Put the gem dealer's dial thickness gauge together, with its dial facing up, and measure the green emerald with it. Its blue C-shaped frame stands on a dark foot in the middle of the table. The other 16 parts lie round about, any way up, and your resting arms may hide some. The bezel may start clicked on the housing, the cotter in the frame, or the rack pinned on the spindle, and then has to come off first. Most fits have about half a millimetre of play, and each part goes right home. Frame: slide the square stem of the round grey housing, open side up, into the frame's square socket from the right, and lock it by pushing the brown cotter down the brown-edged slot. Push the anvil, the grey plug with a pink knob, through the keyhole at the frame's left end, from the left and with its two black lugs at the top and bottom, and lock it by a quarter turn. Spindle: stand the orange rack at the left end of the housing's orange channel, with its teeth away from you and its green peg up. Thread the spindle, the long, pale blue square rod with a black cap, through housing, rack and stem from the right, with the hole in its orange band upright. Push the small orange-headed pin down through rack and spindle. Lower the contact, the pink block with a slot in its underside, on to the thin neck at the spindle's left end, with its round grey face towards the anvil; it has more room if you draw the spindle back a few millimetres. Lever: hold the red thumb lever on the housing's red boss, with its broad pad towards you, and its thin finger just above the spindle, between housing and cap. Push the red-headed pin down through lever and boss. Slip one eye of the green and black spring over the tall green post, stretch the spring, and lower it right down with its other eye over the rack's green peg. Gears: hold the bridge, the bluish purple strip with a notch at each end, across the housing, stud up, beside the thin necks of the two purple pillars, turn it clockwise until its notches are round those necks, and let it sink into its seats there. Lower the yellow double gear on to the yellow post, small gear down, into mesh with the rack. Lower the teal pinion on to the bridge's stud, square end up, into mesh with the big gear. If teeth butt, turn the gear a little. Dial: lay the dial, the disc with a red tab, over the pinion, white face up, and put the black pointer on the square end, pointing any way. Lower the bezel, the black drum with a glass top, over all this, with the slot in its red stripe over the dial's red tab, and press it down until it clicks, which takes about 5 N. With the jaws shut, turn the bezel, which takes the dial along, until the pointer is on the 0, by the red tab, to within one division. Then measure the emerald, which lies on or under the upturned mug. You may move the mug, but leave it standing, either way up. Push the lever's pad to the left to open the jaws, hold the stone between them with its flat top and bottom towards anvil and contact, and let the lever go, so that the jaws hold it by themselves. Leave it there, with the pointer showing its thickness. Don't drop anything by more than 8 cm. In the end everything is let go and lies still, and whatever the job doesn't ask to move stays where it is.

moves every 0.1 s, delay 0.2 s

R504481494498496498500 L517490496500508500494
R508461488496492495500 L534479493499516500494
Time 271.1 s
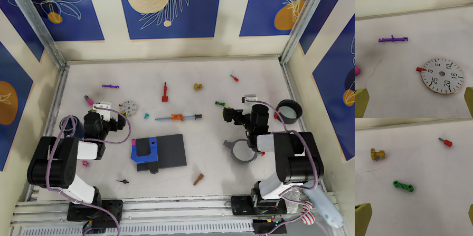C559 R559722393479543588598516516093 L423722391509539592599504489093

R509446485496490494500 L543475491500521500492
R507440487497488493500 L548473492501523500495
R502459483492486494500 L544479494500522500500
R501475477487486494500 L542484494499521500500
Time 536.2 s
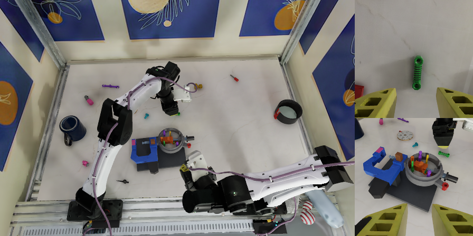C559 R502696319456547577587499550022 L491732395525597503518499402038

L502500502
hold
L500502499
L499502499
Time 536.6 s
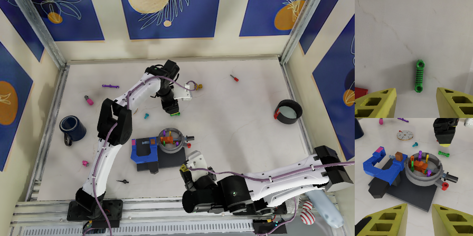C559 R502696319456547577587499550022 L492731396528596503517498401038

L499502499
L499502499
L499502499
L499502499
L500502499
L500502499
L503507499501503500500
L507513500503507499500
L508516499503508499500
L509515500503508499500
L509513501503505499500
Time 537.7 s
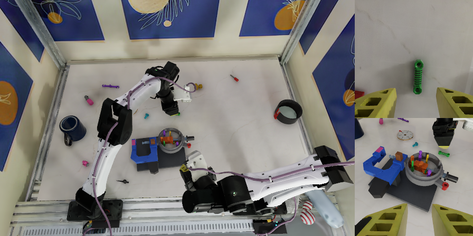C559 R502697319456547577586499550022 L492732396528596502515498401038

L509512500502503499500
L509511499
L510510500
L510509500
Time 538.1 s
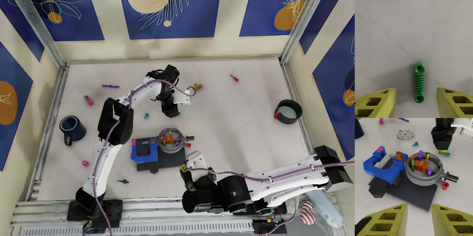C559 R501697319456547576586499550022 L492738396528596502511499401038

L510510499
L509507498
L508508497
L508508497
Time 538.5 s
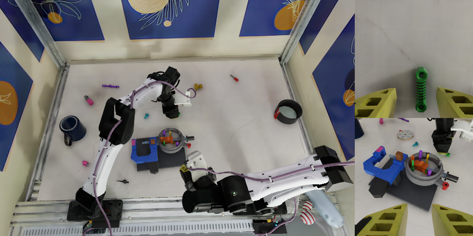C559 R501697319456547576586499550022 L493740396528596503510500401038

L507507497500501500500
L508503498
L508501499
L508501499
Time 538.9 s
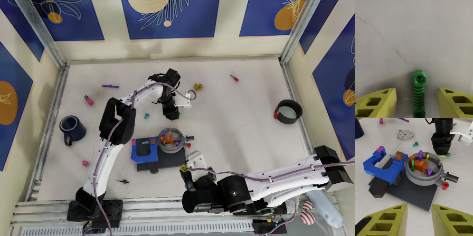C559 R501697319456547576586499550022 L493743396528596502510499400038

L508501499
L508501499
L507501499
L506501499
L503501500
hold
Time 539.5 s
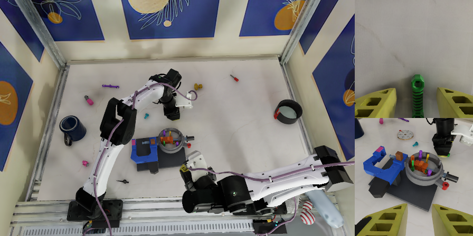C559 R501697319456547576586499550022 L494743396528596502509500400038

hold
hold
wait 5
L499501500500500500462
L499501500500500500462
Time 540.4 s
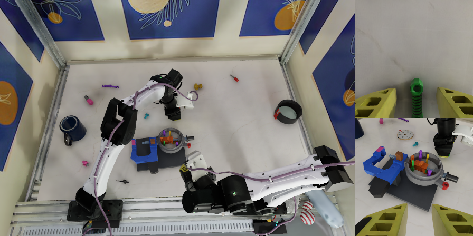C559 R501697319456547576586499550022 L495743396528596502508500400038

L498501501500500500484
L498501500500500500490
L498501500500500500490
L498501500500500500490
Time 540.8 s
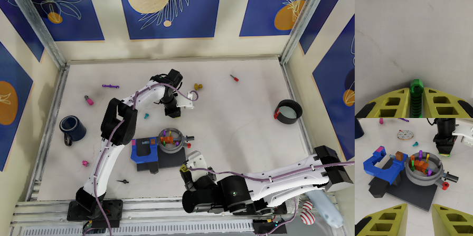C559 R501697319456547576586499550022 L496743395529596502508500400010

L498483498
L497466495
L495449480
L494433467501499500490
L495435471
L496429462504499499490
L495432454504499499490
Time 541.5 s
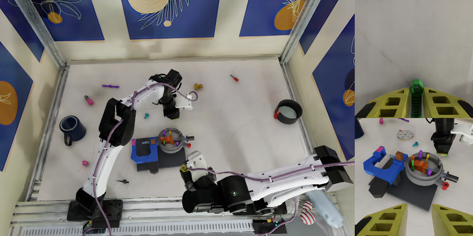C559 R501697319456547576586499550022 L494738390527596499509497400010

L489443446502498501490
L491447450503498500490
L491452455504497500490
L491462468503497500490
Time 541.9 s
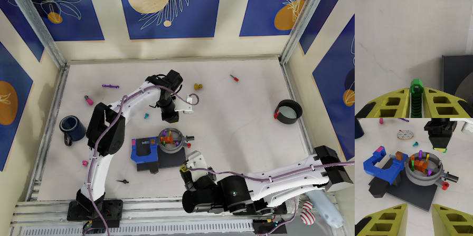C559 R501697319456547576586499550022 L493725377526596500508498400010

L490467468503497500490
L490471466503497500490
L489472463503497500490
L494469468505498498490
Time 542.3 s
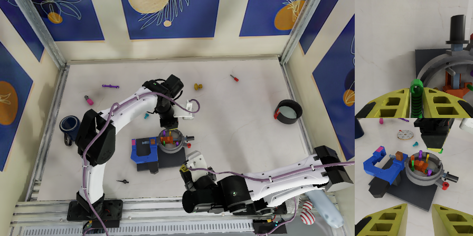C559 R501697319456547576586499550022 L491719366525597500509498400010

L492472474503497499490
L492481481502497499490
L492487486503498499490
L493490487503498499490
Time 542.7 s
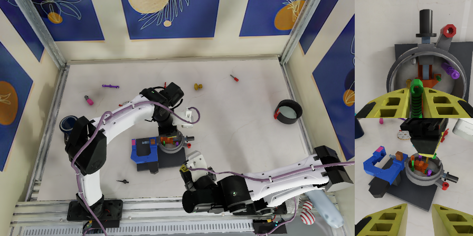C559 R501697319456547576586499550022 L491717358524597501509499400010

L496488490504499498490
L499485493505499496490
L498488492504499497490
L497490491504499498490
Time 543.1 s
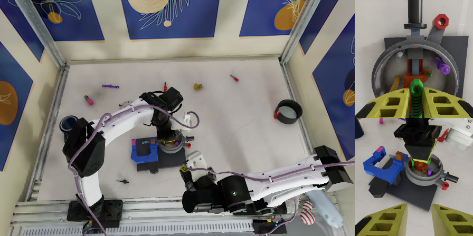C559 R501697319456547576586499550022 L489719354522597500510497401010

L497492490503499498490
L497492491
L496492491
L497489493
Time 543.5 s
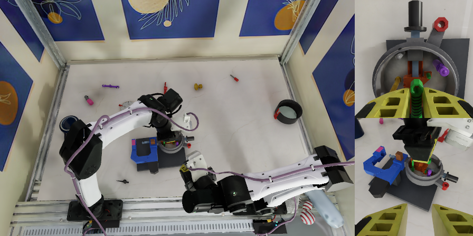C559 R501697319456547576586499550022 L489719354524597503511500401010

L499486496
L499485496502500498490
L499485496502500498490
L499485497502500498490
L499487497502500498490
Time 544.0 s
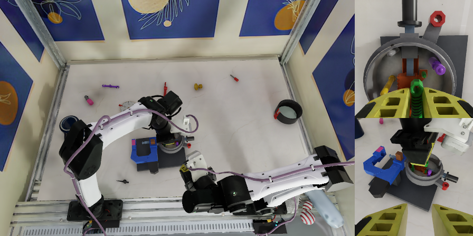C559 R501697319456547576586499550022 L488721353523597502511499401010

L499491498
L499497498
L498501499
L498502499
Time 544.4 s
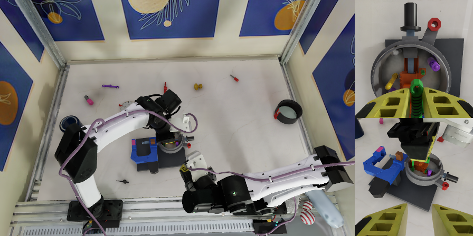C559 R501697319456547576586499550022 L489716352526596505511502401010

L499502500
hold
hold
hold
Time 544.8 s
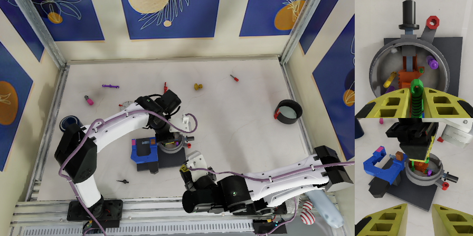C559 R501697319456547576586499550022 L488716352526597504511501401010

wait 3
L502501498500499499490
L503502495499499498490
L504502493499499498490
L504500494
L506496497500500497490
L505496499500500496490
L505496499500500496490
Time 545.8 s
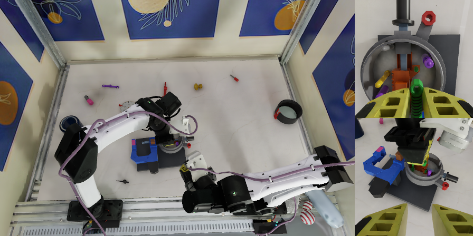C559 R501697319456547576586499550022 L488718350524597502512499401010

L505496499500500497490
L505495499500500497490
L505496499501500497490
L504496500501500497490
L503496500
L503497501
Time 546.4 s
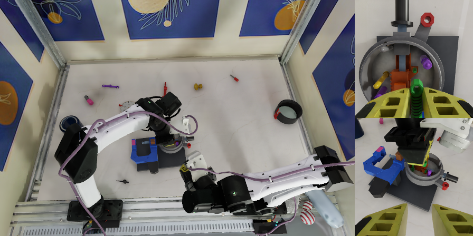C559 R501697319456547576586499550022 L488718350525597502513498401010

L502498501
hold
hold
hold
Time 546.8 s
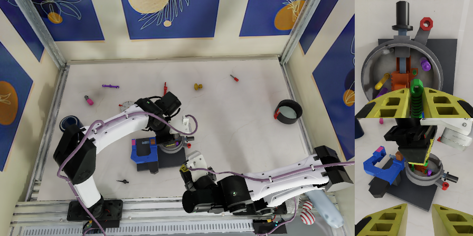C559 R501697319456547576586499550022 L489717350527596502513499401010

hold
L500500501
L499500502
L499500503
L499500504
L499500504
L499500504
L499500504
L499500504
L499500503
L500500502
L500500502
hold
L500500502
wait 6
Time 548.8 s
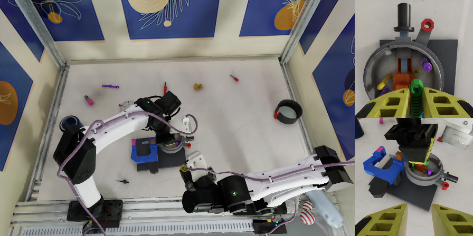C559 R501697319456547576586499550022 L489717350527596503512500401010

hold
L501503500
L501504501
L501506501
L501506501
L501506501
L501507501
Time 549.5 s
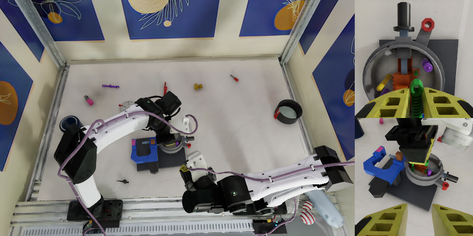C559 R501697319456547576586499550022 L489717350527596503512499401010

L501509500
L500510500
L498512499
L497513497
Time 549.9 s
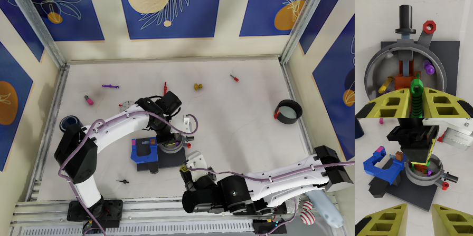C559 R501697319456547576586499550022 L490717351528596503512500401010

L496513496
L496513495
L496511496
L496511495
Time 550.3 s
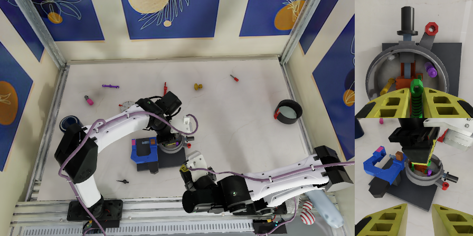C559 R501697319456547576586499550022 L490718352528596504512500401010

L496511495
L496511495
L495510495498500502490
L495507495497500502490
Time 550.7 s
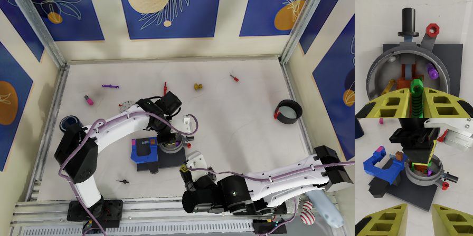C559 R501697319456547576586499550022 L490718352529596504512501401010

L496505495498500502490
L496503496
L496503496
L496502496
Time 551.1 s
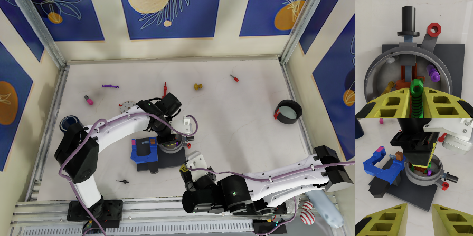C559 R501697319456547576586499550022 L490720352529595505512501401010

L496502496
L496502496
L497502496
L497502496
L497502496
L497502496
L497502496
L497502497
L497502497
L497501497
L497501497
R498512500502500502500 L498498497
R496524499504499503500 L498494498
R495535499506500504500 L499490499500500501490
R494538500508500504500 L499487500
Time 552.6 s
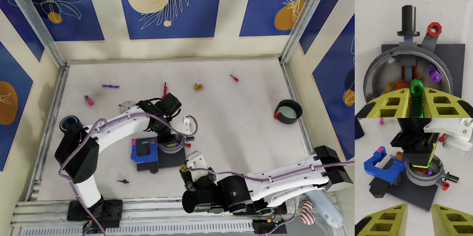C559 R501698319456547576586500550022 L490720352529595505512501401010

R491531501509501507500 L497485498499501500490
R491523502508501509500 L496484497498502500490
R491515502507501509500 L495485496498502500490
R492510502506501509500 L495486496
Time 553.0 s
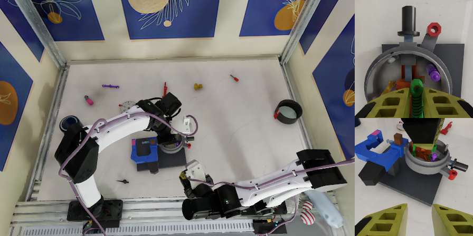C559 R501712318455544578586496551022 L490719352529596505511501401010

R494507501506501508500 L496487495
R496507501506501506500 L496488495
R498506502505501505500 L496488495
R499506502505501504500 L495489495
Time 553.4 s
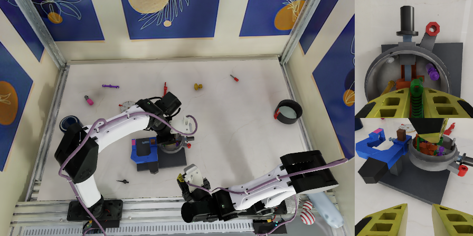C559 R498718318453538580586498551022 L490719352529596504510501400010

R501506503505501503500 L495489495498501501490
R501506502505501502500 L495489495
R502503502504501502500 L495491495
R502500502503501502500 L495492495
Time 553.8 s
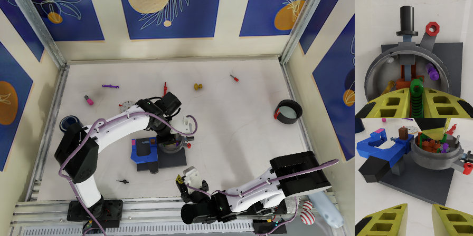C559 R497720318452535581586500551022 L490719352529596504509501400010

R504499503503501501500 L496493495
R505500503 L496493496
R506501503503501499500 L496493496
R506501503503501499500 L496493496
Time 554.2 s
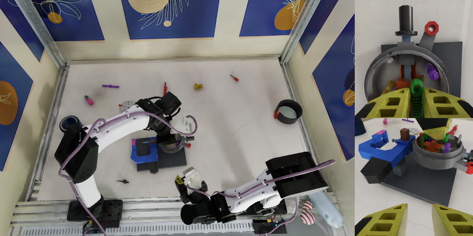C559 R496720318451533581586501551022 L490719352529596503509501400010

R505501502 L496493496
R502500501 L496494496
L496495496
L496497496
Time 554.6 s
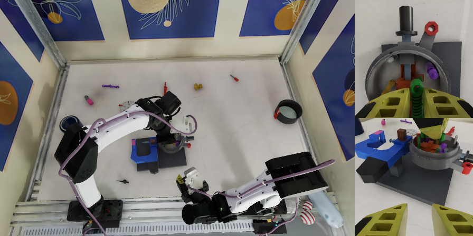C559 R498721319452532582586500551022 L490718352529596503509501400010

L503496504502499498490
L511495513506499494490
L516494518509499492490
L517494519509499491490
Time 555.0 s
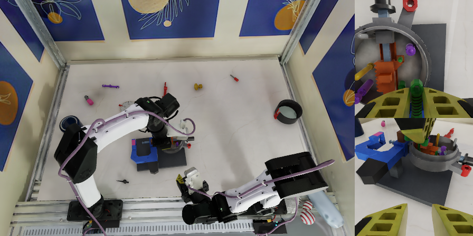C559 R498720319452531582586500550022 L485719346521598494509492401011

L517494518509499492490
L516494517508499492490
L514494516507500493490
L512495513506500494490
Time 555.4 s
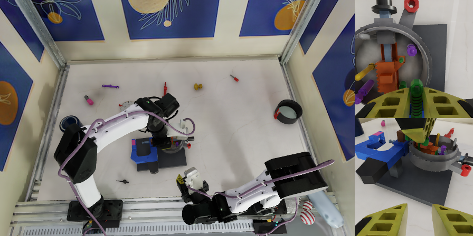C559 R498720319452531582586499550022 L485719346522597495509493401011

L509496510505500496490
L507497506503500497490
L504498503
L502499501
